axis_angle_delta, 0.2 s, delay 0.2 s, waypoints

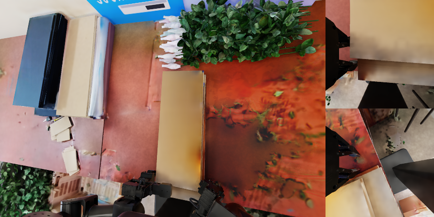R 74 -190 21, 0 -9 -100, 43 90 -8, 39. L 73 86 19, -1 -5 -100, -100 2 1, 41. Camera 303 -204 875, 13 30 -95, 4 -95 -29

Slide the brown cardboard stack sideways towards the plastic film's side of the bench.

right position: 3.2 -0.8 0.3; rotation: 0.72 0.02 0.69 5.2; gripper: 0.4
left position: -0.8 3.6 0.0; rotation: 0.04 -0.57 0.82 0.2; gripper: 5.5
